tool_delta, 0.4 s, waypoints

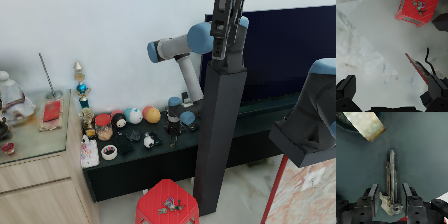R 42 1026 1123, 1 100 0, 96 0 -27, 28. L 109 155 424, 0 100 -1, 42 1 91, 85. Camera 1212, 0 59 81, 100 0 0

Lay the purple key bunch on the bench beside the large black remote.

R445437393497508510534
